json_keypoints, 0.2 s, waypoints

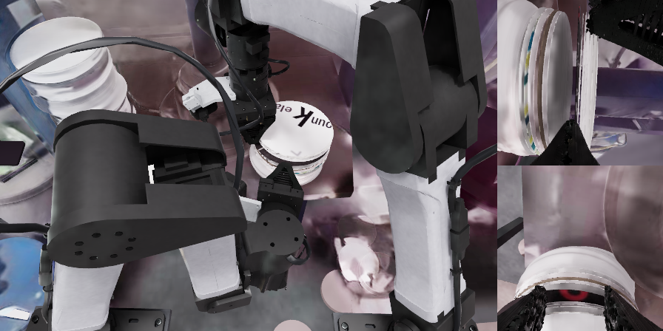R 312 6 107, -6 -2 -100, 98 21 -6, 40. L 245 -53 88, 98 -17 -7, 6 -4 100, 1. Camera -82 -3 552, 58 2 -81, 2 -100 -1
{"right": {"points": [319.1, 8.1, 227.0, 282.3, -0.5, 109.2, 341.1, 12.1, 105.3]}, "left": {"points": [127.0, -31.8, 96.1, 245.6, -53.1, 98.8, 244.3, -52.2, 77.7]}}

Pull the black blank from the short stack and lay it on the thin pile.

{"right": {"points": [318.9, 1.2, 232.1, 282.4, -1.4, 113.9, 341.3, 10.2, 110.7]}, "left": {"points": [127.4, -32.0, 100.9, 245.9, -53.2, 103.4, 244.8, -52.1, 83.4]}}
